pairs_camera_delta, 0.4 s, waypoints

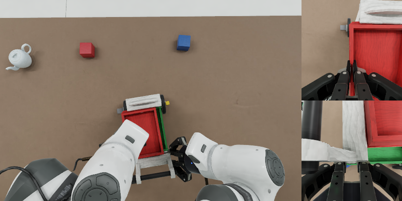R 58 191 689, -57 17 81, -13 -98 11, 23. L -76 117 635, 1 -7 100, 98 -18 -2, 7. Camera 873, 0 -12 -99

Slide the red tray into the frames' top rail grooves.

R: position x=+0 y=+0 z=+0 rotation rx=-0.1 ry=+0.0 rz=+0.0 grip=-23 | L: position x=+12 y=-5 z=-1 rotation rx=+1.0 ry=-1.5 rz=+0.3 grip=-7
